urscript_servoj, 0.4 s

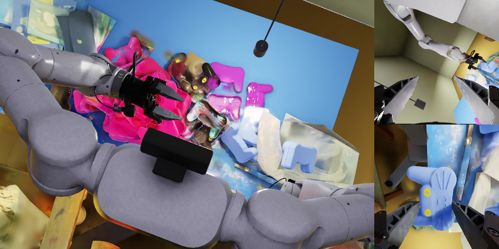R joints -51 -41 -40 -78 26 19 -2, 99 -309 53, -2 0 -100, 100 0 -2, 57. L joints 38 -37 33 -81 56 -39 70, 219 58 381, -3 -99 12, -42 -9 -90, 77. Camera -10 -45 1699, 15 5 -99, 35 -94 0
servoj([-0.8919, -0.7130, -0.6999, -1.3633, 0.4610, 0.3308, -0.0315]) # right
rq_move(79) # right
servoj([0.6712, -0.6525, 0.5748, -1.4161, 0.9698, -0.6798, 1.2201]) # left
rq_move(18) # left

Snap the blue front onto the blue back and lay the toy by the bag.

servoj([-0.9243, -0.7533, -0.6901, -1.2951, 0.4739, 0.3024, -0.0324]) # right
rq_move(204) # right
rq_move(16) # left
